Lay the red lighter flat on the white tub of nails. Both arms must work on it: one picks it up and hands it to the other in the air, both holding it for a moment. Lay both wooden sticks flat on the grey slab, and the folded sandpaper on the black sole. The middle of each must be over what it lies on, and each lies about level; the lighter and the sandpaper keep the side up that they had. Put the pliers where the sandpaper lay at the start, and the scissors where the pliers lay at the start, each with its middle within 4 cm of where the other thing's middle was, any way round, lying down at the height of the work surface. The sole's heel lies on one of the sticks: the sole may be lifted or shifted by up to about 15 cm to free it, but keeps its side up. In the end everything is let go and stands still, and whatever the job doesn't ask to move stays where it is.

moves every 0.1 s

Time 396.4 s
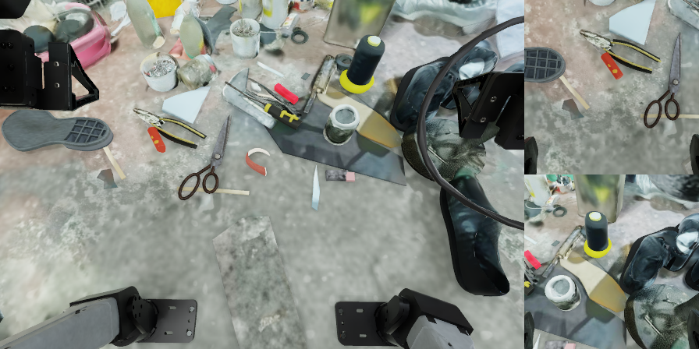C567 R570563304503552585600498498098 L432567307501588547600500496098

L488511506498492496500
L477521513495483492500
L463535521492472488500
L458543526491466484500
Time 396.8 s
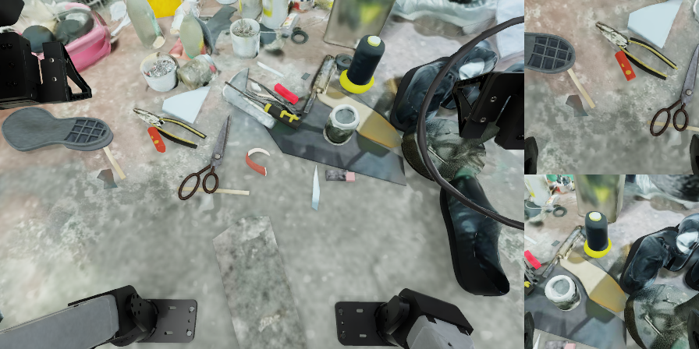C567 R570563304503552585600498498098 L423575311499591541599495514098

L455546526492461483500
L454546526492459483500
L455545526492457485500
L453544527493456486500
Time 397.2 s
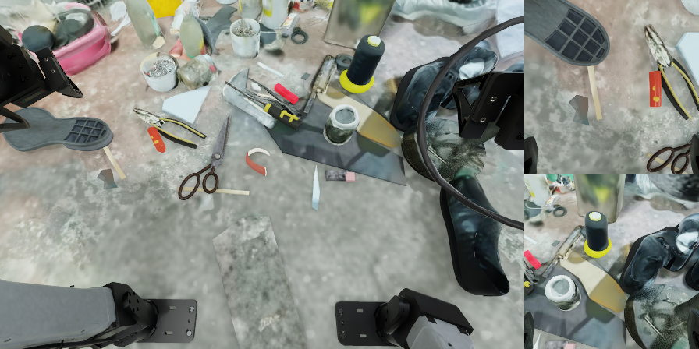C567 R570563304503552585600498498098 L408593319499596528583485554098

L450540529494454489500
L447535530496453492500
L445535530496452494500
L445536530495451496500
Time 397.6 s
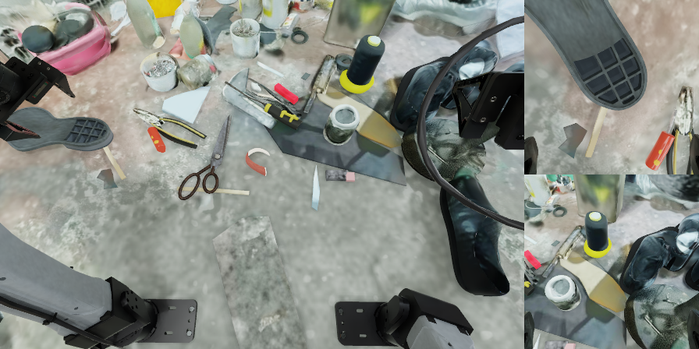C567 R570563304503552585600498498098 L393609328499598518549485586098

L445536529495452497500
L447535526495454499500
L463520516498467500500
L478506507500479502500
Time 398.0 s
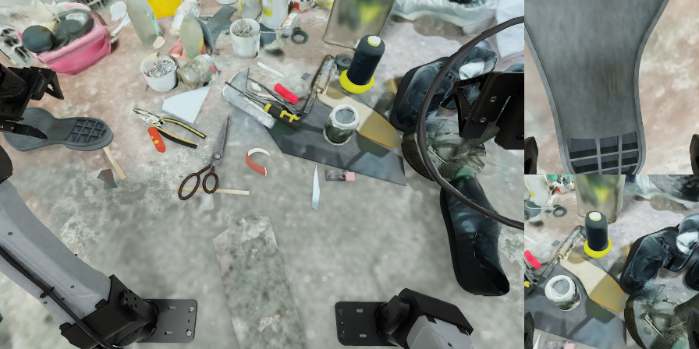C567 R570563304503552585600498498098 L380621335497599510513490599098

L489493503501489503500
L491490503502494503500
L493493502501496503500
L493495501501497502500
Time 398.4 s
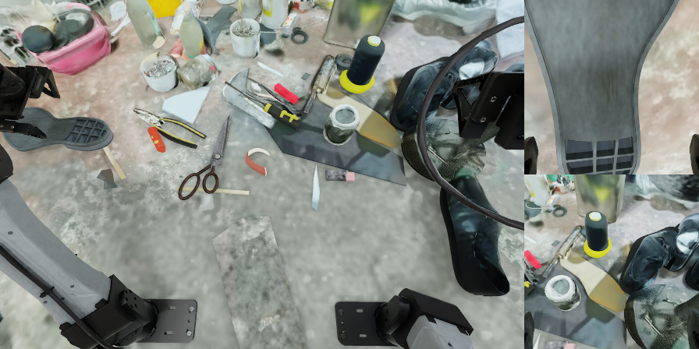C567 R570563304503552585600498498098 L379621336495599511508490599098

L494495501501497502500
L494495501501498502500
L494495501501498502500
L494495500
L495495500
L495495500
L495495500
L495495500
L495495500
L495495500
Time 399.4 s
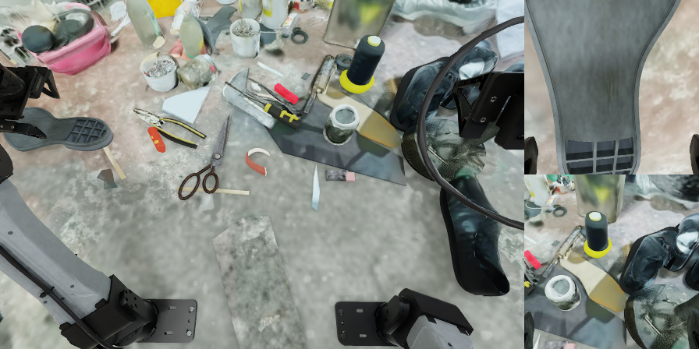C567 R570563304503552585600498498098 L379621336495599511507490599098

L495495500
L496495501
L497497501
L498498501
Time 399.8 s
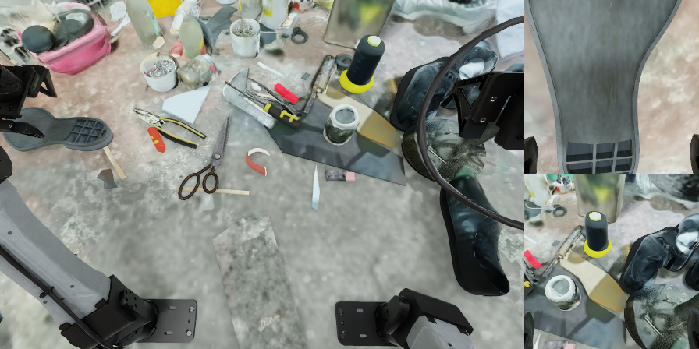C567 R570563304503552585600498498098 L378620336494599511506489599098

L499498501
L499498501
L499498501
L499498501
L499498501
L499498501
L501516499496499498500
L504533497493498495500
L505544495491498494500
L507548494490498493500
L508542492490499494500
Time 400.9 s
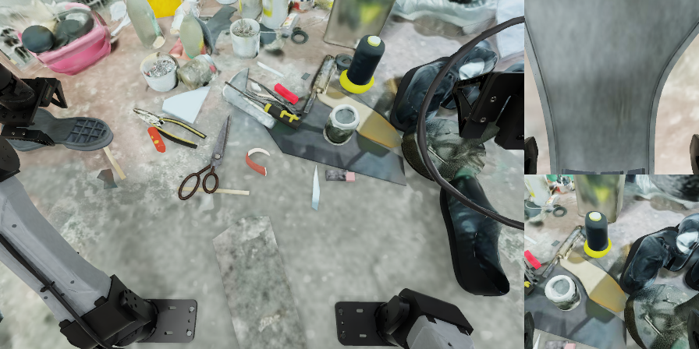C567 R570563304503552585600498498098 L378629335498600504503496600098

L508538492491499494500
L507528493493500496500
L506519495496500497500
L505513496497501498500
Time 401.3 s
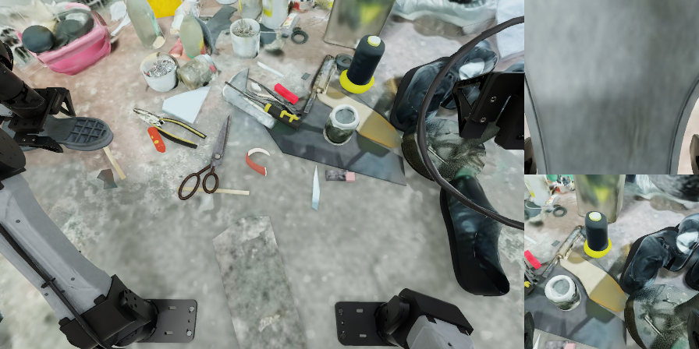C567 R570563304503552585600498498098 L379635334501600500502500600098

L505512496497501498500
L505511496497501498495
L505511496497501498495
L505511496497501498490
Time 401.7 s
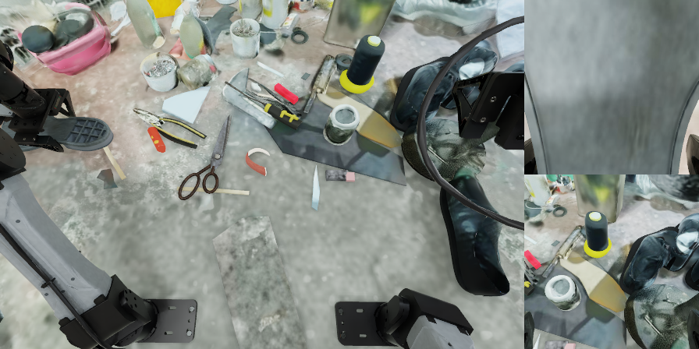C567 R570563304503552585600498498098 L379635334501600500502500600092

L505511496497501498490
L505511496497501498490
L505511496497501498490
L504509497498501498490
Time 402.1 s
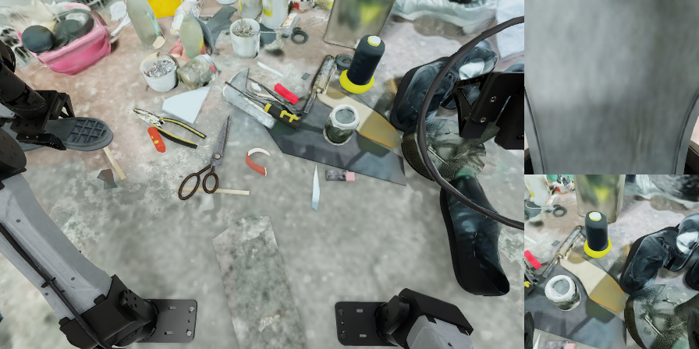C567 R570563304503552585600498498098 L379636334501600499502501600078

L503507498498500499490
L503507497498500499490
L502507497498500499490
L502507497498500499490
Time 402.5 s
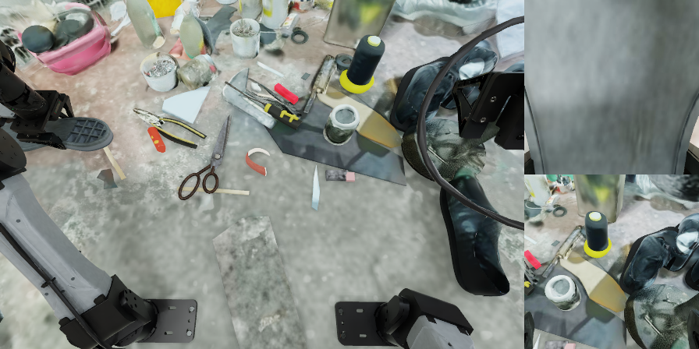C567 R570563304503552585600498498098 L379636334501600499502501600073

L502507497498500499490
L502507497498500499495
L502507497498500499495
L502507497498500499495
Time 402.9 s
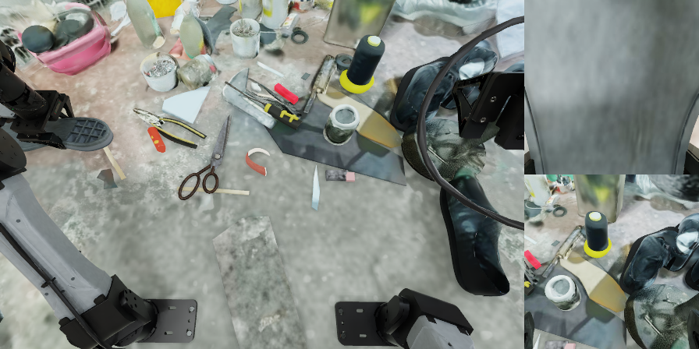C567 R570563304503552585600498498098 L379636334501600499502501600073

L502506497498500499505
L502506496
L502506497
L502506497
L502506497
L502506497
L502506497
L500500499500500500500
L499493501501500501500
L498475503505500503500
L496457506509500506500
L480450493510506508500
L465444480511513509500
L459460475508516507500
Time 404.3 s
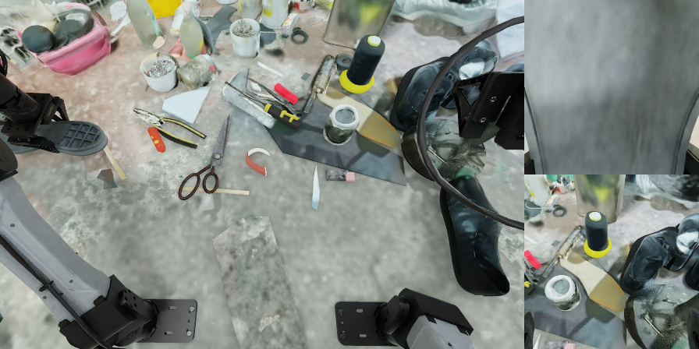C567 R570563304503552585600498498098 L375633329501600499507501600073

L459479475505516505500
L477497487502513502500
L492505497500510500500
L499508505500507499500
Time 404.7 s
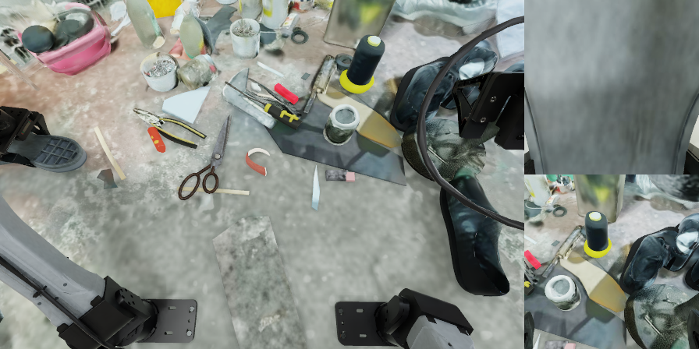C567 R570563304503552585600498498098 L367635321502600498516502599073

L500511505500505499500
L500505506501504500500
L500505506501504500500
L500505506501504500526
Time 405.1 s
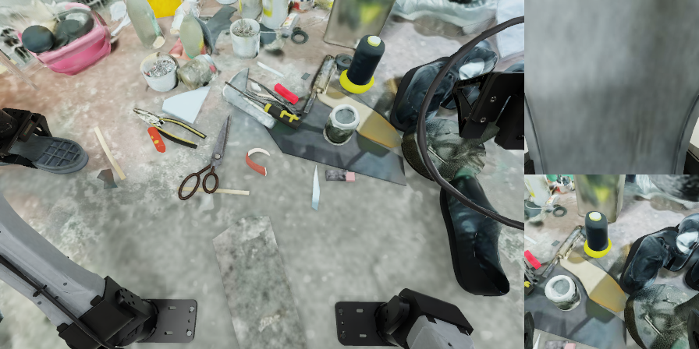C567 R570563304503552585600498498098 L368636321502600497516503599078

L500505506501504500526
L500502506501503500514
L500494506503502501500
L500495506503501501500
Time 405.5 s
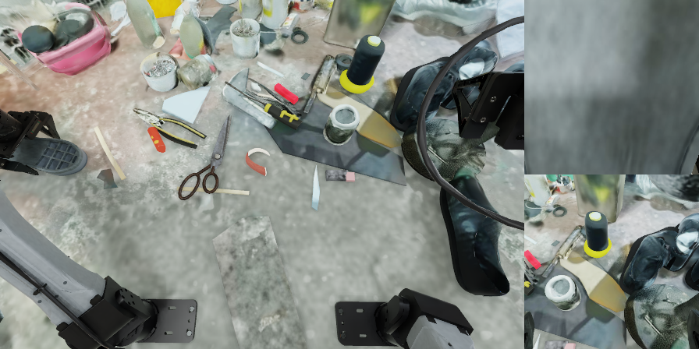C567 R570563304503552585600498498098 L367639321503600496519503598097

L500495506
L501494504
L501494504
L501494504
L501494504
L501494504
L501495504
L501495504
L501495503
L500495503
L500495503
L500495503
L500495503
L500494503
L500495502
L499495502
L499495502
L499495502
L499495502
L499495502
L499495502
L499495502
L499495502
L499495502
L499495502
L499495502
L499494501
L498493501
L497476503504500504500
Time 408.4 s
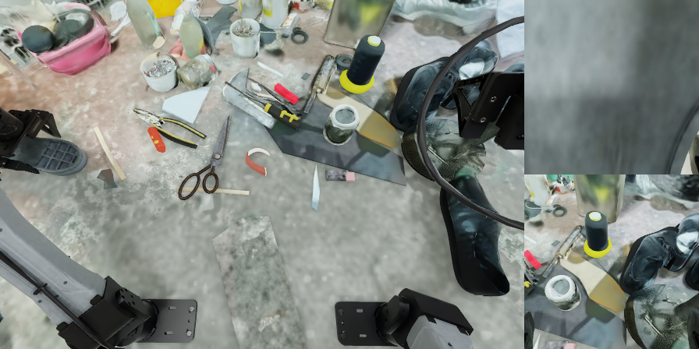C567 R570563304503552585600498498098 L368639322503600497520502598097

L495459505508500507500
L497438507512502510496
L500424506514504512500
L516440503510510510490
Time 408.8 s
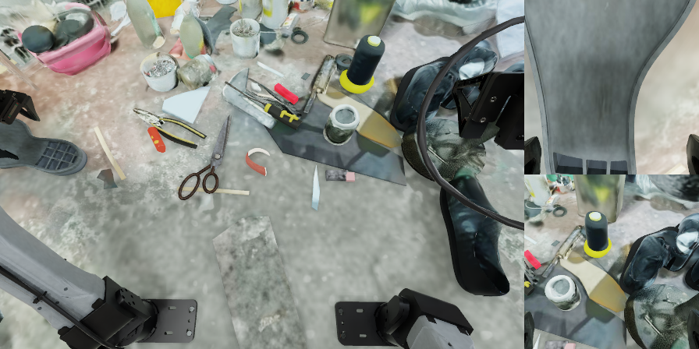C567 R570563304503552585600498498098 L366621325493599509521493597092

L531462499505517506490
L545486496499523503490
L549497494497527502490
L559504493498533503490
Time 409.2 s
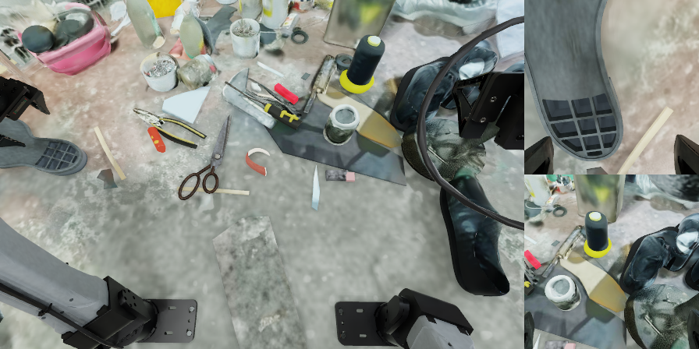C567 R570563304503552585600498498098 L380615325491599513544492590076

L567508493499538505490
L570516492499540505490
L568522492498539505490
L542518491497526503490
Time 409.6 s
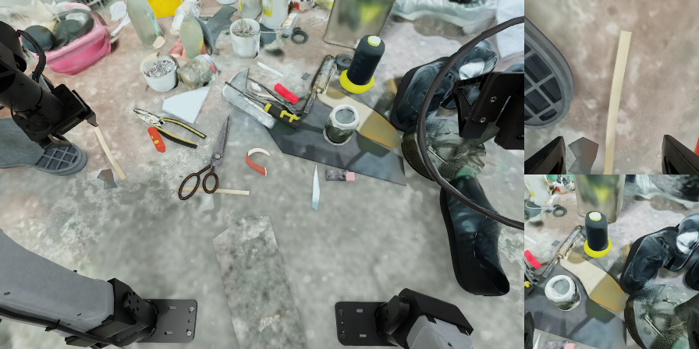C567 R570563304503552585600498498098 L403620324493598517576494565061

L519509492497514502490
L502501495499506501490
L498499495500502501490
L498499495500501501490
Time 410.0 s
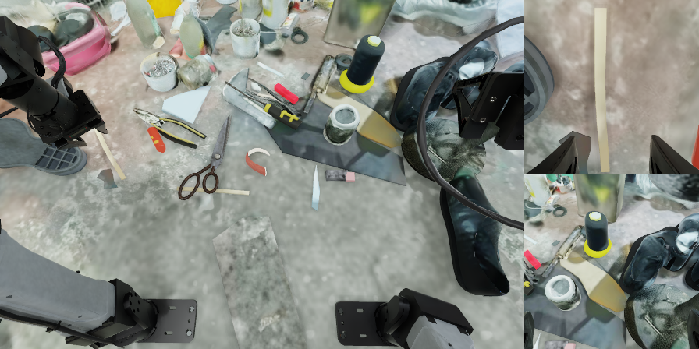C567 R570563304503552585600498498098 L406622324494599516581496558045

L498499495500500501493
L498499495
L498499495
L498499495
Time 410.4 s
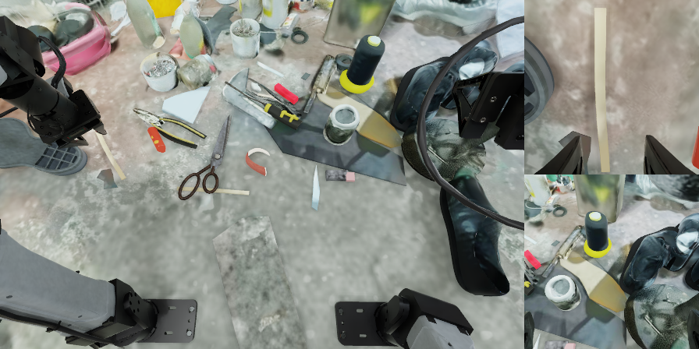C567 R570564304503552585600498498098 L406622324494599516581496558040

L499499495
L498500496
L498500497
L498501497
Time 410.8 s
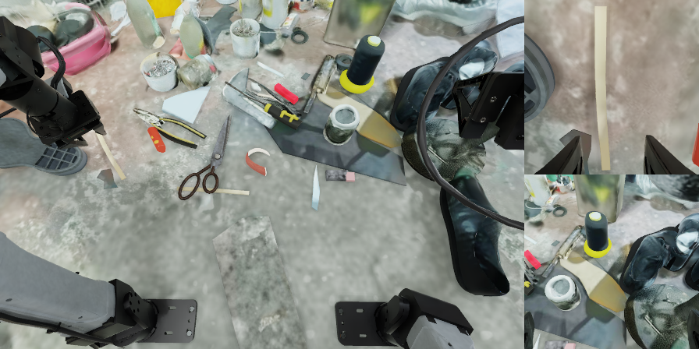C567 R570564304503552585600498498098 L406622324494598516581496558040

L498501498
L498501498
L498501498
L498501498
L498501497
L498501498
L498500498
L498499499
L498499499
L498499499
L498499499
L498499499
L500513494496500499500
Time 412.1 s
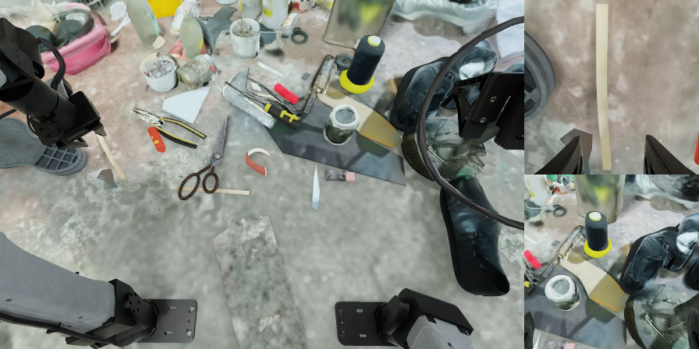C567 R570564304503552585600498498098 L406622323494599516581496558040

L501527490492500497500
L503538486489500496500
L503545486487500495500
L504543487487501495500
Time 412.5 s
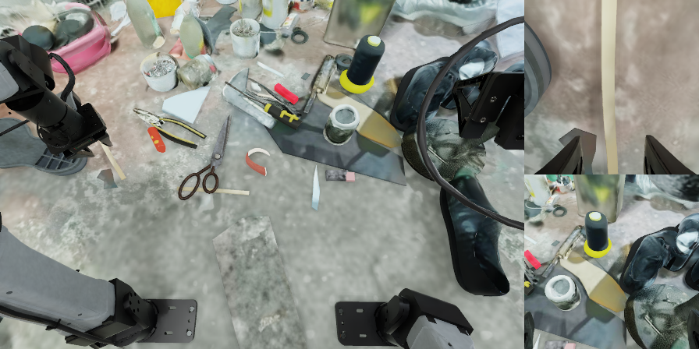C567 R570564304503552585600498498098 L407630320497600508581498558040

L503535490489501496500
L502529492491500496500
L502528493491500496500
L502529492491500496500
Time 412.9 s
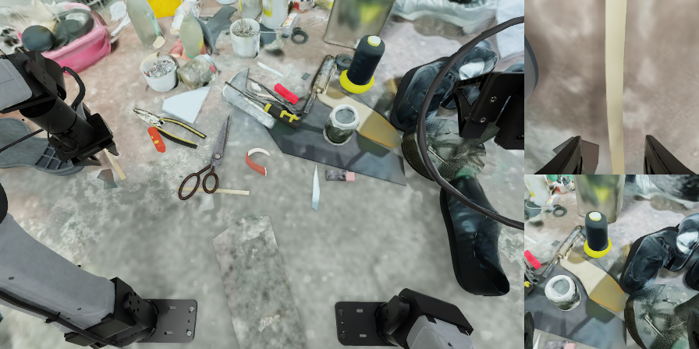C567 R570564304503552585600498498098 L408636318499600501582500558040

L503528492491500497500
L503527493492500497500
L503527492491500497500
L503523493493500497500
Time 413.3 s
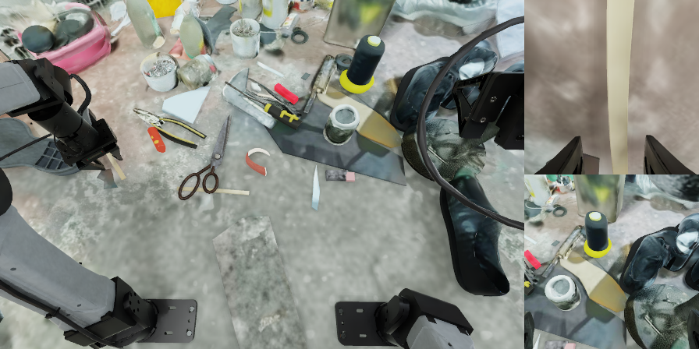C567 R570564304503552585600498498098 L408639317501600498582501558040

L503521494493500497500
L503521494493500497500
L503521494493500497500
L503521494493500497495
L503521494493500497495
L503521494493500497490
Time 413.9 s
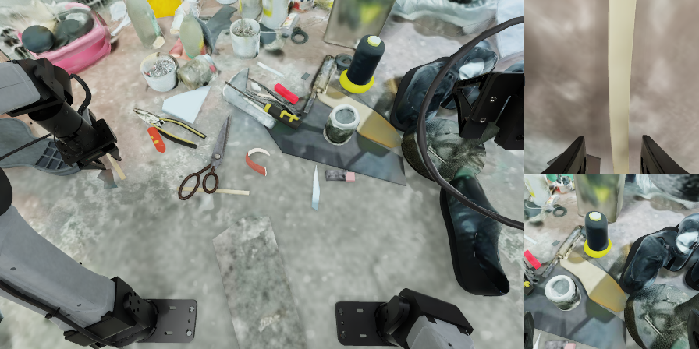C567 R570564304503552585600498498098 L408639317501600498582501558036

L503521494493500497490
L503521494493500497490
L503521494493500497490
L503521493494500498490
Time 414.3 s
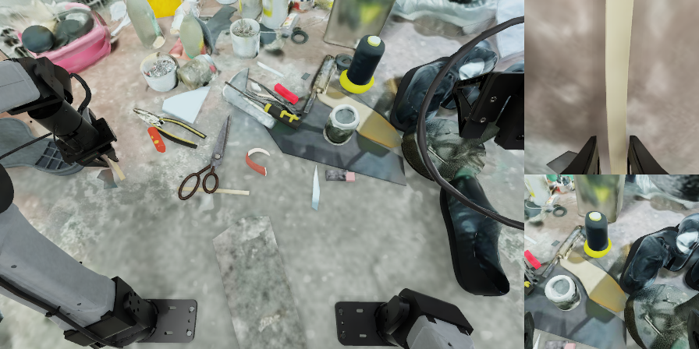C567 R570564304503552585600498498098 L408639317501600497582501558019

L503520492494500498490
L504520491494500498491
L504520490493500497493
L504520490493500497494
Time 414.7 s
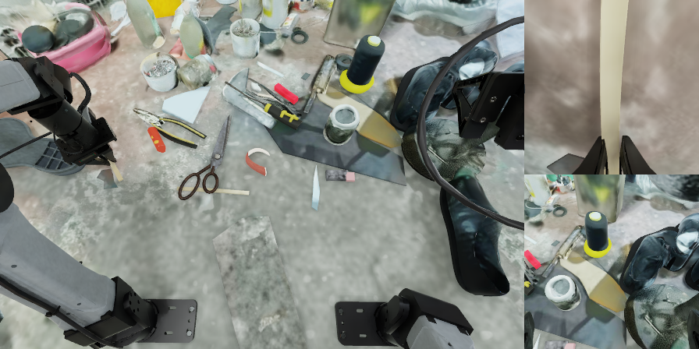C567 R570564304503552585600498498098 L407639318501600498582501558012

L504519490494500497495
L504519490494500497495
L504519490494500498505
L504520490493500498500
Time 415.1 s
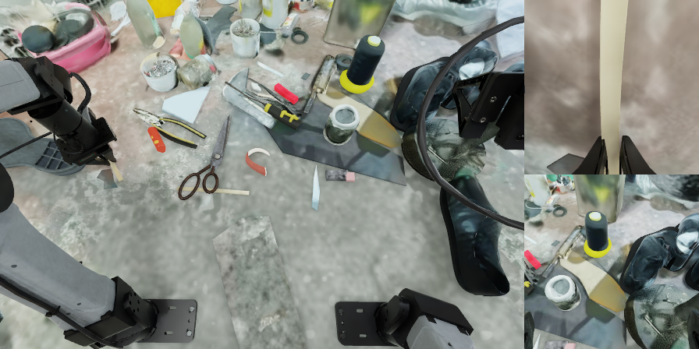C567 R570564304503552585600498498098 L407639318501600498582501558012

L504520490493500497500
L505520490494500497500
L505519490494500497500
L504519490494500497500
L504519490493500498500
L504519490493500498500
L501506496498500499500
L499492502502500501500
L498476505507500503500
L496460508512500505500
L503441508517501506500
L511430505520501507500
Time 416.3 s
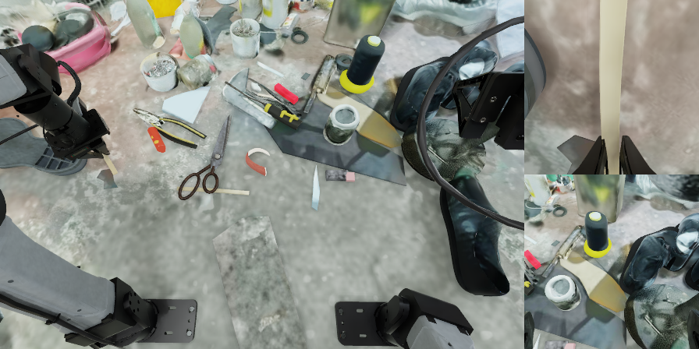C567 R570564304503552585600498498098 L407630319496600508582498558012

L536446492513503503500
L558467481505505499500
L573484474500506497500
L573488472499504496500
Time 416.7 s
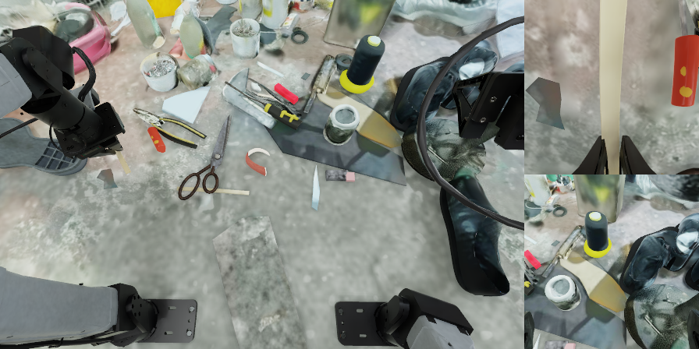C567 R570564304503552585600498498098 L424620314497599513587496550012

L572486471500503495500
L570485471501502495500
L569488467501501494500
L569491463500501494500
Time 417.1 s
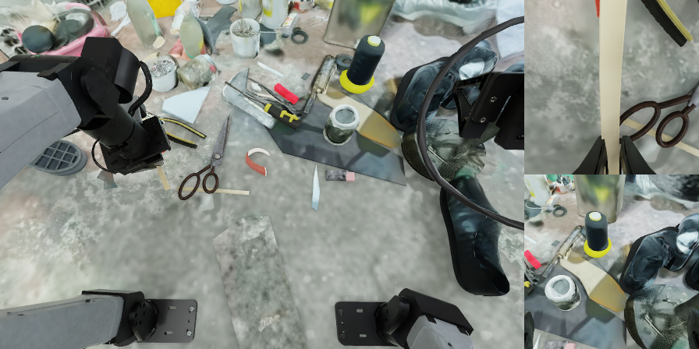C567 R570564304503552585600498498098 L448618304501599511591494541012

L566493458499500493500
L565494455499500493500
L561496450499499492500
L558498448499499492500
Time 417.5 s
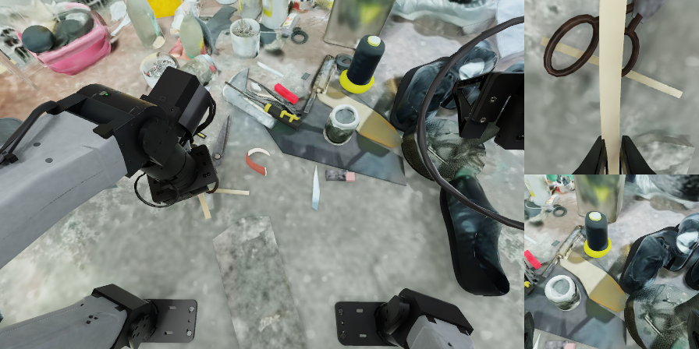C567 R570564304503552585600498498098 L470618290507599509594491533012

L554500444498499492500
L552502442498499492500
L551503442498498492500
L549503442498497492500
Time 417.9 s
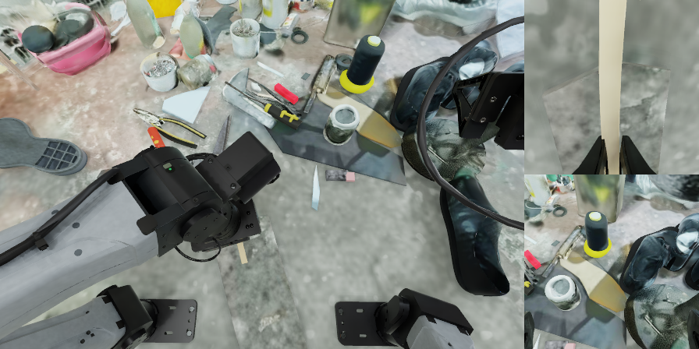C567 R570564304503552585600498498098 L488620271513599507596486524012

L546505442497496494500
L544507443497496495500
L527521458495495504500
L509535474495493513500
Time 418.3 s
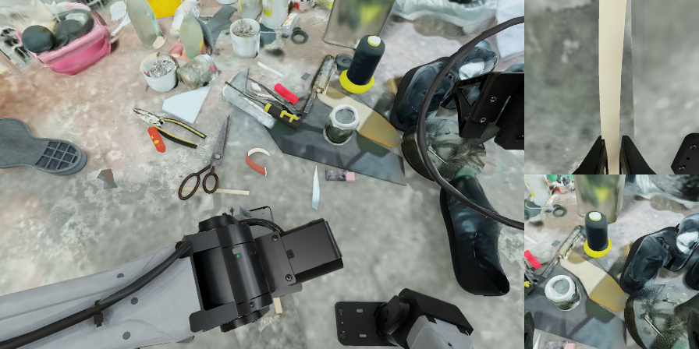C567 R570564304503552585600498498098 L501625253513599501597487521012

L498534489496493515500
L495526495498495512500
L494518498499497509500
L494517498500498508500
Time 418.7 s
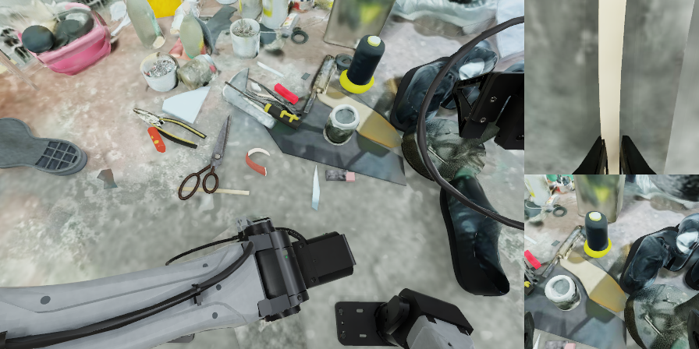C567 R570564304503552585600498498098 L499634251500600497597501525012

L496511499500499506500
L498505499501499503500
L498505499501499503515
L498505499501499503515
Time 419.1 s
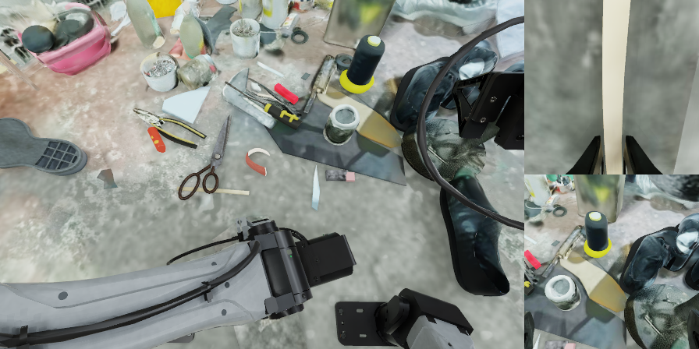C567 R570564304503552585600498498098 L498635251496600496597505525020

L499506499501499502509
L503506501
L503506500
L503506500
L503506501
L503506500
L503506500
L503506501
L503506501
L503506500
L503506500
L503506500
L502499500501500499500
L502492501501500497500
L507475502503500488500
L513457503506500480500
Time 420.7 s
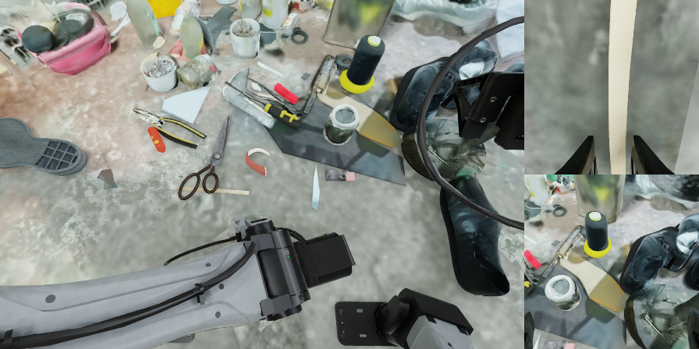C567 R570564304503552585600498498098 L499632251500600497597501526025

L510449523508491482500
L503452544507483491500
L499461564507474500505
L499466573509471503505
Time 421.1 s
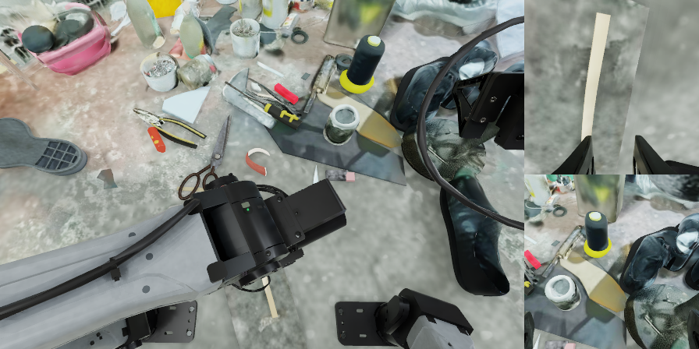C567 R570564304503552585600498498098 L499618265508600504590491544028

L497478578510468506500
L494484580511466507500
L492491581512465507500
L491494581514465507500
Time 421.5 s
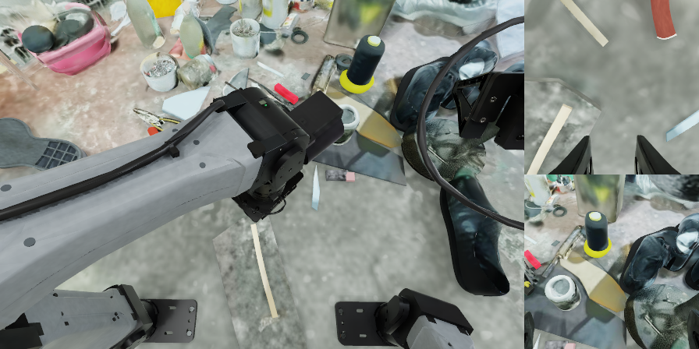C567 R570564304503552585600498498098 L498616290497599513570493571030

L490498578515466507500
L490500575515467506500
L492497550512476504500
L495494527509486502500
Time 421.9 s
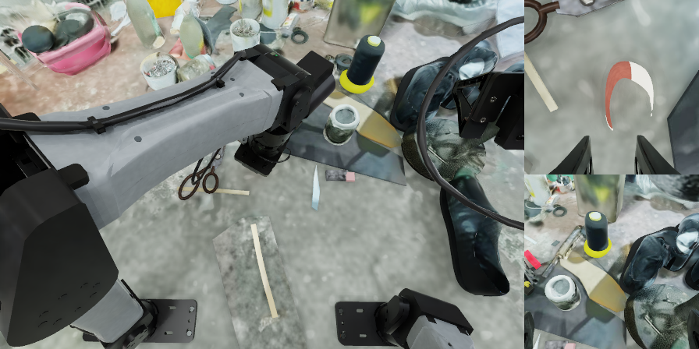C567 R570564304503552585600498498098 L495619310485597520547490587030

L499490512507493501500
L501489508505496500500
L502490507505497500500
L502491506504498500500
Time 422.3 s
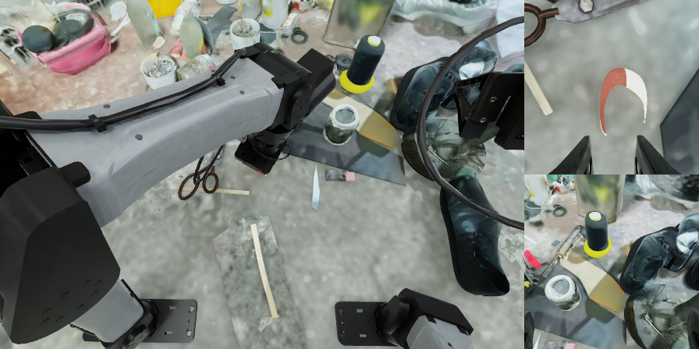C567 R570564304503552585600498498098 L495619311484596521545488589030

L502492506504498500500
L502492506504498499500
L503492506503498499500
L502492505503499500500
L502492505503499500500
L502492505503499500500
L502492505503499500500
L502492505503499500500
L502492505503499500500
L502492505503499500500
L501494504503499500500
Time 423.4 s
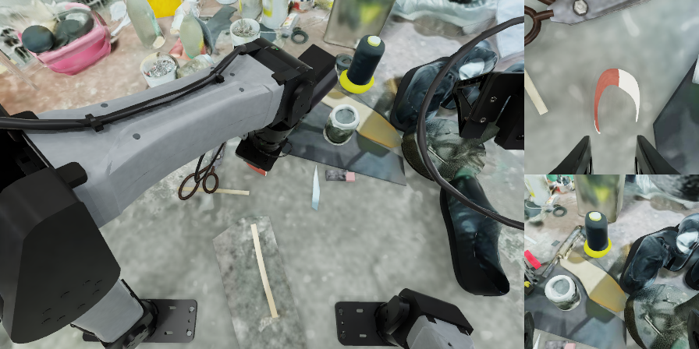C567 R570564304503552585600498498098 L495617312484596523544486589030

L501497502
hold
hold
hold
L500516499496499503500
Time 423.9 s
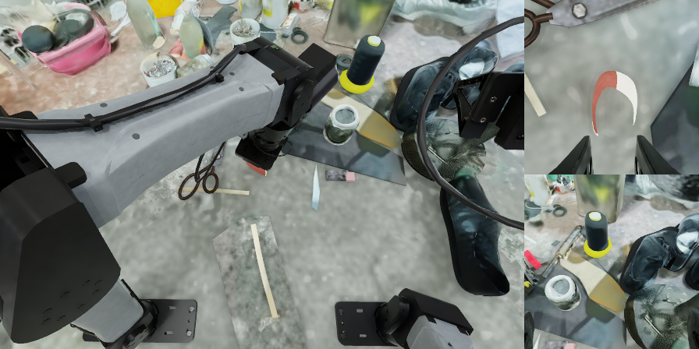C567 R570564304503552585600498498098 L495617313484596524544485589030

L500533498492499507500
L498543496490500509500
L497542494490500509500
L496531494492500507500
